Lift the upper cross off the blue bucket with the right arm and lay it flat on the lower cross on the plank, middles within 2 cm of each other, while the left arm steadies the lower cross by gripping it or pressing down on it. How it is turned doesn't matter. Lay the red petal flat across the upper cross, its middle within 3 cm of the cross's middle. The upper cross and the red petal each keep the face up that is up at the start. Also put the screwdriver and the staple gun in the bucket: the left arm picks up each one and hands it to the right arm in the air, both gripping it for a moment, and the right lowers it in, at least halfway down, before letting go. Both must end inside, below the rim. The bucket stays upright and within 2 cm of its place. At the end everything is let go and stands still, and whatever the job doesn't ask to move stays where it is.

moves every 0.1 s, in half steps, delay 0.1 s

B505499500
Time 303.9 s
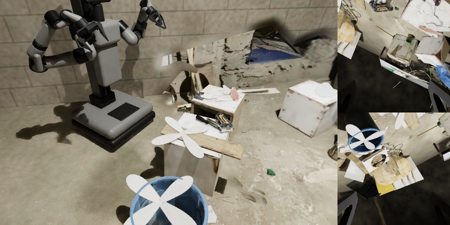C534 R415567492566561456574459554089e320596514 L487566595565561454523542588090e432596677

B509497502
B514496502
B517494502
B518494502
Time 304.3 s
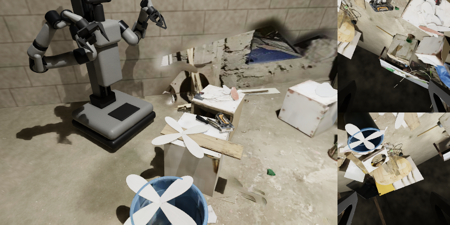C534 R416567490566561456574459554089e321596513 L489566594565561454523542588090e433596676

B519493503
B519493503
B519493503
B518493503
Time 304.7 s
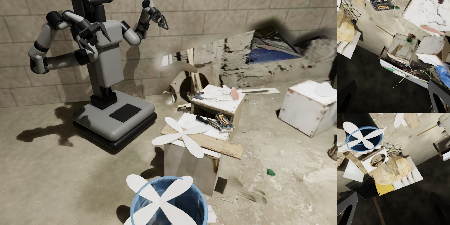C534 R420567487566561456574459554089e324596509 L492566590565561454523542588090e436596672

B518493503
B518494503
B518494503
B518494503
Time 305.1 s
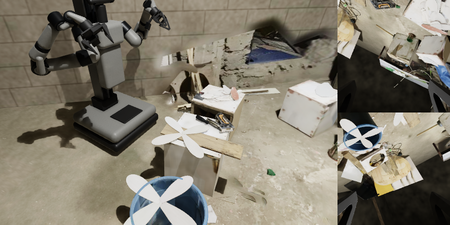C534 R424567483566561457573459555089e328596504 L495566587565561454522542588090e438596668

B518493503
B518493502
B519493502
B519493503
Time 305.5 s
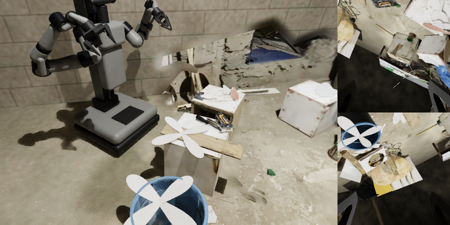C534 R427567479566561457573459555089e331596500 L497566584565561455522542588090e441596665

B519493503
B518493503
B518493503
B518494503
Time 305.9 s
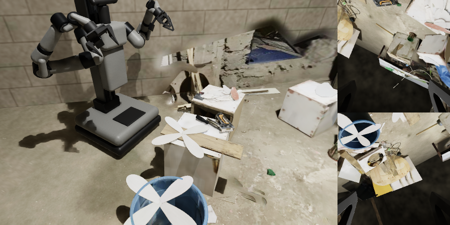C534 R431567475567561458573459555089e335596496 L501566580566561455521542588090e443596661

B518494503
B518494503
B518493503
B518493503
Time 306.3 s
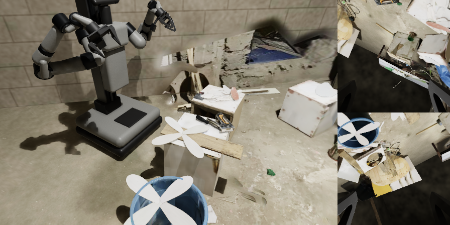C534 R435567472567561458572459556089e338596492 L504566577566561456521542588090e446596658

B519493503
B519493503
B519493502
B518493502
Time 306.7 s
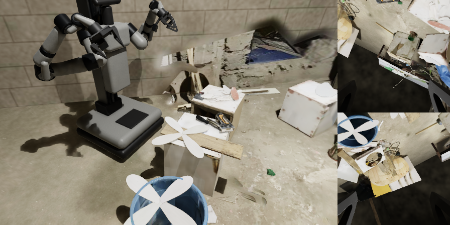C534 R438567468567561458572459556089e342596487 L507566574566561456520542588090e448596654

B518494503
B518494503
B518494503
B518493503
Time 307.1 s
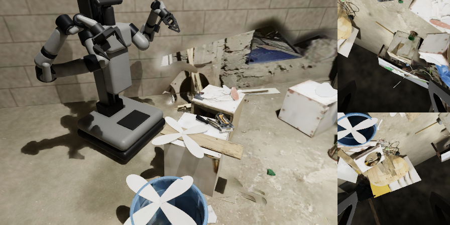C534 R442567465567561459572459557089e346596483 L510566571566561456520542589090e451596651

B518493503
B518493503
B519493503
B519493503
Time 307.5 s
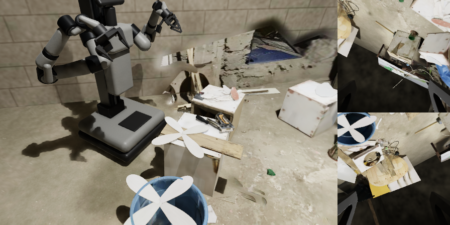C534 R446567461568561459571459557089e349596479 L513566568567561457519542589090e454596647

B519493502
B518493503
B518494503
B518494503
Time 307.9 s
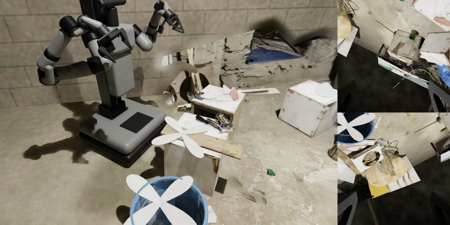C534 R449567458568561460571459557089e353596475 L516566565567561457519542589090e457596643

B518494503
B518493503
B518493503
B518493503
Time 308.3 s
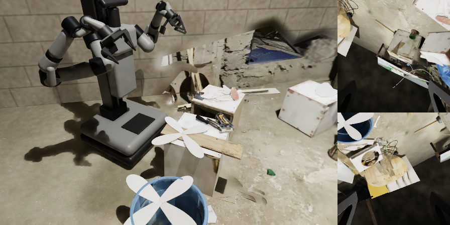C534 R453567454568561460571459558089e357596471 L519566562567561457518542589090e459596640

B519493502
B519493502
B519493503
B518493503
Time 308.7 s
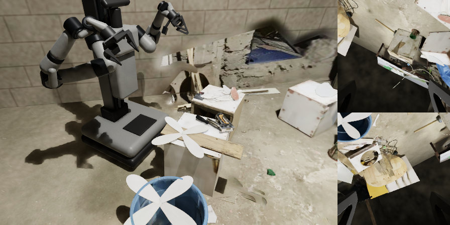C534 R457567451568561460570459558089e360596467 L522566558567561458518542589090e462596637

B518494503
B518494503
B518494503
B518493503
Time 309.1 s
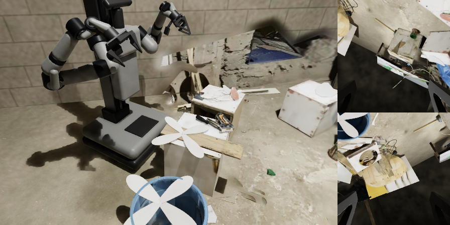C534 R461567447568561461570459559089e364596463 L526566555568561458517542589090e465596633

B518493503
B518493503
B518493503
B518493503
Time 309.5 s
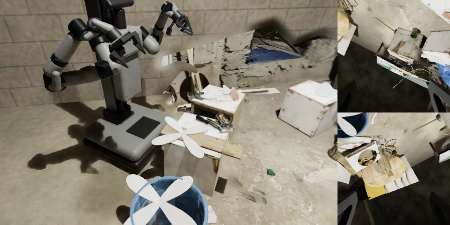C534 R465567444569561461570459559089e368596459 L529566552568561459517542589090e467596630

B519493502
B519494502
B519494503
B518494503
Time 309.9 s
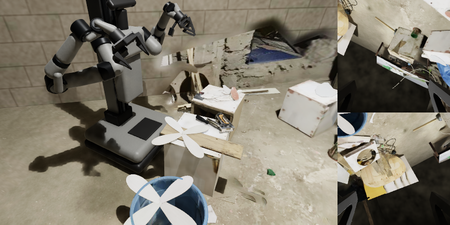C534 R468567440569561462569459559089e371596455 L532566549568561459516542589090e470596626

B518493503
B518493503
B518493503
B518493503
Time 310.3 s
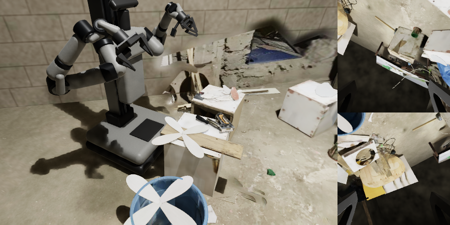C534 R472567437569561462569459560089e375596451 L535566546568561459516542589090e473596623

B518493503
B518493503
B518493503
B518494503
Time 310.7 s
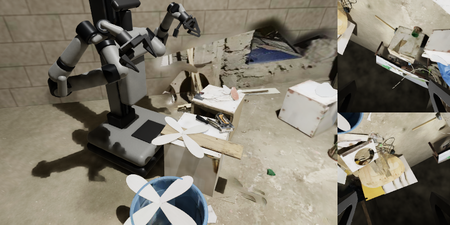C534 R476567434569561462569459560089e379596447 L538566543569561460515542589090e476596620

B518494503
B518494502
B514495502
B509496501
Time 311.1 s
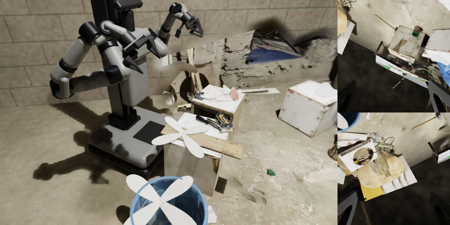C534 R480567430570561463568459561089e383596444 L542566540569561460515542590090e478596617

B505497500
hold
hold
hold
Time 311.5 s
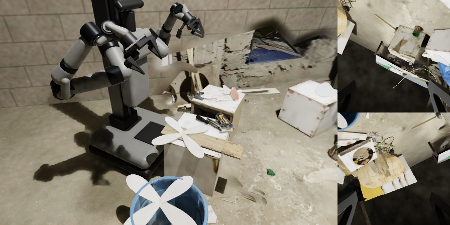C534 R481567429570561463568459561089e384596442 L543566539569561460515542590090e479596615

hold
R498510492504500498500 L502508499498502501489
R498520485507502496500 L504518498495506503489
R496540468517504493500 L509538495492510507494
R496556459521506493500e497550531 L511554494491514509500e487540489
R492546465518506495500e502544524 L507544496492512507500e493536488
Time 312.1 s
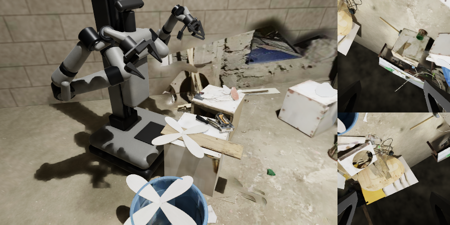C534 R481572425571562467568452556089e383600445 L544571538564561454518546587078e477599615

R494536469514504492500 L507532496490510503500
R494542460515504490500 L509538495489514504500
R492560452522506490500 L512556493489516509500
R491538466517506493500 L507536496492510507500
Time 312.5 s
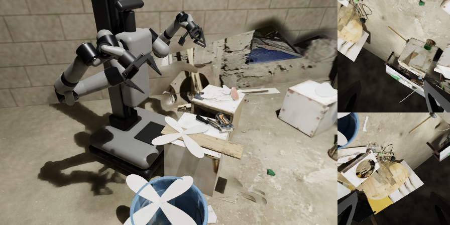C534 R481581418573562472566443548089e382607450 L546580537557560444524553582078e475605613

R493538470515504494500e507530517 L507534496492510507500
R495546462518504490500e512536518 L509544495489514506500
R492556452523508487500 L511558496489514509500
R492530465513506491500 L507534501491508505500
